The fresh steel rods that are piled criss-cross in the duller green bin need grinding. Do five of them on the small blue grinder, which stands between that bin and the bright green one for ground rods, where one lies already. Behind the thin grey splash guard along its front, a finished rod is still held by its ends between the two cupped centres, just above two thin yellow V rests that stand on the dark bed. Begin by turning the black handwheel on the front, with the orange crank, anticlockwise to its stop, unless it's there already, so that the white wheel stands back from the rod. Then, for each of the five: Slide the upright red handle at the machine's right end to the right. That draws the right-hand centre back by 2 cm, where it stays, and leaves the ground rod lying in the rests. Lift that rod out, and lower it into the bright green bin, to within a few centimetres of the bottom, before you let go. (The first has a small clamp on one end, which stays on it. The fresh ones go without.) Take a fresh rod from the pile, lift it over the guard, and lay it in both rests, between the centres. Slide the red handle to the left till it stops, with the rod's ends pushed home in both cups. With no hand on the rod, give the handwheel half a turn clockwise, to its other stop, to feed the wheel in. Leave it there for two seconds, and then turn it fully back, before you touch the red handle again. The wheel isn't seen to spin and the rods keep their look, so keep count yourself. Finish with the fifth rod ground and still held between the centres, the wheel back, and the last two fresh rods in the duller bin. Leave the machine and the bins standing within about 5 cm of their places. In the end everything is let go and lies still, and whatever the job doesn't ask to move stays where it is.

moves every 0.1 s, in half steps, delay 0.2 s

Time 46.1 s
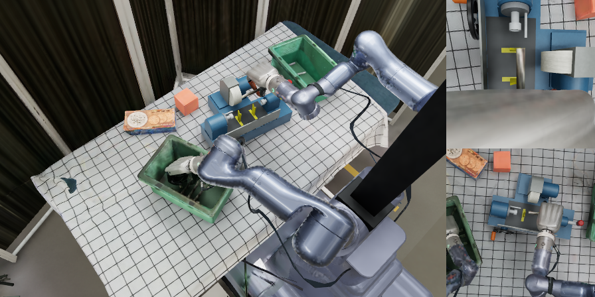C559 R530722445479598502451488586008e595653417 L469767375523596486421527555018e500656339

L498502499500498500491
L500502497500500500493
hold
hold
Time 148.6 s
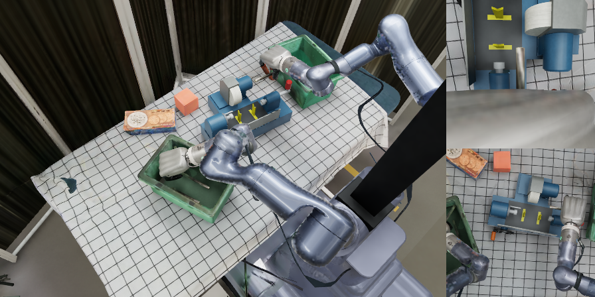C559 R545718464480598499451491587008e612646425 L461742381504590544400506496009e500650339

R537498546 L503460497
R549494562497502497497 L500448500
R531498538 L501468498
R531500538 L509472508500504500497e495488490
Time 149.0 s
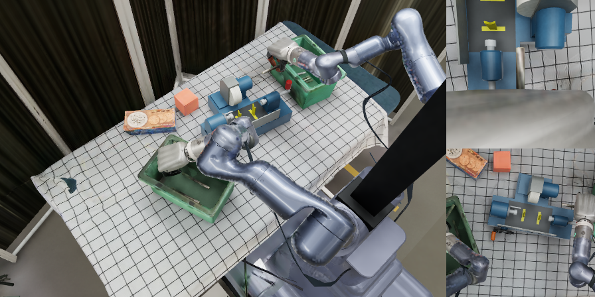C559 R552717473482598497451493587008e621643427 L461734381504590544400506496009e499644338

R538504547 L519468514502510501497e497482492
R552502562498502499497 L520458520503512503497
R532502536 L515474510500508503497
R532506536 L521490521502512504497
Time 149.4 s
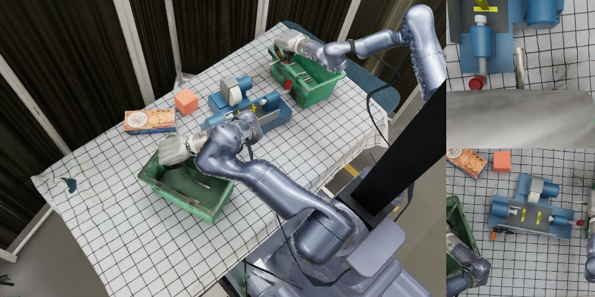C559 R559717482482598496451494587008e628642427 L464727384506590544400505502009e499640337

R538510547497498497497 L532500531502520504497
R554508560 L539500537502524504497
R532504536 L526502522500514503497
R532510533496500499497 L526504522500516503497
